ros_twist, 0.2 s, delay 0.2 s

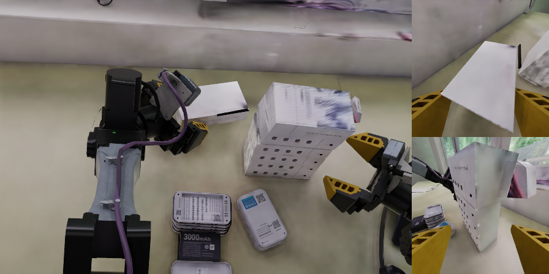R 471 -201 114, 63 77 -6, 77 -63 -2, 92. L 608 63 52, 48 -76 -45, -82 -56 7, 85. Camera 152 199 847, 44 -19 -88, -9 -98 16

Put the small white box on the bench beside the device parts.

right_twist: {linear: {x: 0.000, y: 0.000, z: 0.000}, angular: {x: 0.00, y: 0.00, z: 0.00}}
right_gripper: {position: 0.093}
left_twist: {linear: {x: -0.028, y: 0.087, z: 0.012}, angular: {x: -0.01, y: -0.01, z: 0.08}}
left_gripper: {position: 0.045}
